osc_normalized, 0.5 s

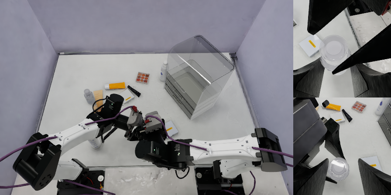R 163 8 201, 91 28 -32, 30 -95 3, 55. L 154 12 145, -26 -93 -26, -96 27 2, 45. Camera -154 24 951, 52 -2 -85, -2 -100 1

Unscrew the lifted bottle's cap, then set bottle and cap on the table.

[0.000, 0.009, -0.003, 0.004, 0.002, 0.057, 1.00, 0.001, 0.000, 0.006, -0.012, -0.004, -0.018, 1.00]
